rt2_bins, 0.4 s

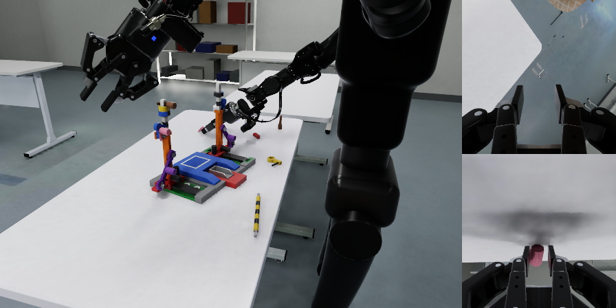R 598 -247 18, 80 -2 -60, 3 100 1, 26. L 452 472 327, 53 39 -75, 39 67 63, 37. Camera 28 912 470, 34 -85 -40, -93 -37 0

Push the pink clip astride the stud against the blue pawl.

0 128 127 127 128 128 128 198 128 128 128 128 128 128 145
